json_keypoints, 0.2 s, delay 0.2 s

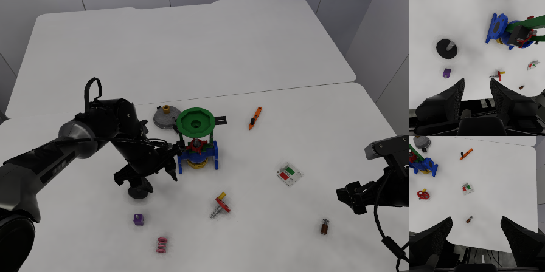R 241 -301 174, 49 9 -87, 18 -98 -1, 99. L 329 107 116, -6 -26 -96, 27 -93 24, 51. Camera 14 44 688, 60 -6 -80, -10 -99 0
{"right": {"points": [182.3, -312.3, 278.4, 230.0, -242.7, 174.5, 251.5, -359.2, 173.9]}, "left": {"points": [336.8, 139.1, 231.5, 338.7, 74.2, 124.5, 319.4, 140.5, 107.5]}}

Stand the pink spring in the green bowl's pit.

{"right": {"points": [182.3, -312.3, 278.5, 229.9, -242.1, 174.7, 251.6, -359.7, 174.0]}, "left": {"points": [307.2, 121.7, 190.1, 287.1, 71.6, 77.3, 284.3, 141.9, 68.8]}}
